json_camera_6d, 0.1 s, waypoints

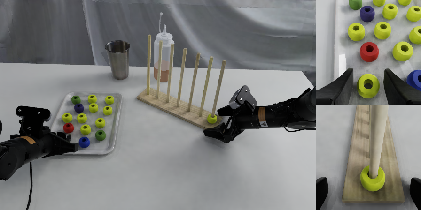R 172 49 692, -72 13 68, 53 -53 66, 100. L -264 87 625, 11 -5 99, 99 12 -11, 38. Camera 513, 2 -74 -67
{"right": {"position": [0.172, 0.049, 0.692], "rotation": [-0.448, -0.839, -0.308, 0.533, -0.527, 0.662], "gripper": 0.100}, "left": {"position": [-0.264, 0.087, 0.625], "rotation": [0.114, -0.992, -0.060, 0.987, 0.120, -0.108], "gripper": 0.038}}

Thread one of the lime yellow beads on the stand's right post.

{"right": {"position": [0.175, 0.051, 0.697], "rotation": [-0.459, -0.834, -0.306, 0.543, -0.536, 0.646], "gripper": 0.100}, "left": {"position": [-0.265, 0.093, 0.626], "rotation": [0.110, -0.992, -0.068, 0.988, 0.117, -0.105], "gripper": 0.038}}
